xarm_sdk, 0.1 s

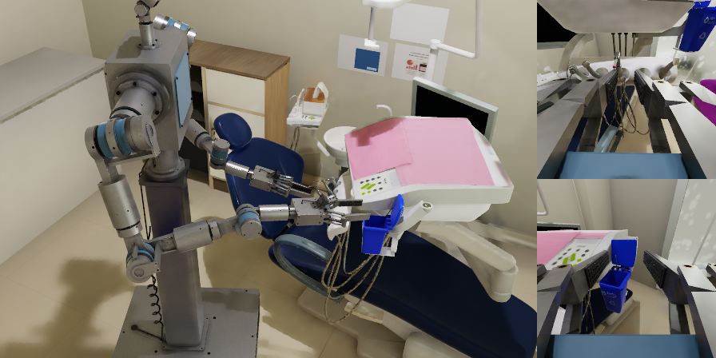R 635 -210 1180, 97 22 -10, 22 -97 -1, 59. L 482 139 985, 96 -15 -25, -17 -99 -3, 27. Base. Camera 404 -1508 2172, -3 82 -56, 100 4 0
right.set_servo_cartesian([635.3, -210.2, 1180.1, -173.6, -84.4, 6.5])
right.set_gripper_position(533)
left.set_servo_cartesian([481.7, 139.1, 985.2, -172.0, -75.6, -17.4])
left.set_gripper_position(248)
base.move(0.0, 0.0, 0.0)

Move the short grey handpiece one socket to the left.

right.set_servo_cartesian([635.3, -210.4, 1180.1, -172.8, -84.4, 5.7])
right.set_gripper_position(546)
left.set_servo_cartesian([471.6, 97.1, 986.9, -176.6, -76.3, -13.7])
left.set_gripper_position(261)
